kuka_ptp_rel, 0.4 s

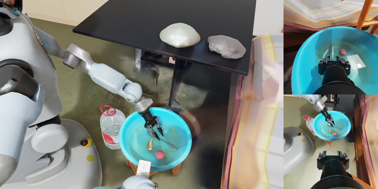R joints -127 24 72 107 26 -19 -47, 274 -431 465, 28 34 -90, 76 -65 -1, 60. L joints 17 -84 43 -54 -28 23 19, 507 -197 314, 24 -64 -73, -94 -35 0, 32. Camera 95 -718 1339, 33 60 -72, 88 -48 1

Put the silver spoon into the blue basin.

R: GRIP(60.0)
L: PTP_REL {A1 -0.15, A2 1.06, A3 0.02, A4 -2.38, A5 -0.62, A6 1.42, A7 -0.50}
L: GRIP(32.1)
